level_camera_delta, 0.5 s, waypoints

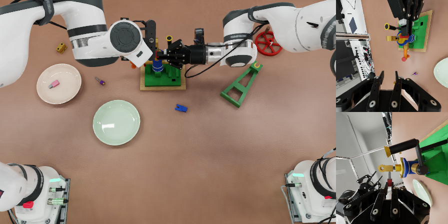R -45 842 520, -100 4 1, 4 96 -29, 15. L -170 778 545, -18 82 54, -4 55 -84, 39. Camera 1039, -2 94 33, 100 2 0

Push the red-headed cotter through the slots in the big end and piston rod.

R495504506499500501485 L500500500500500500501
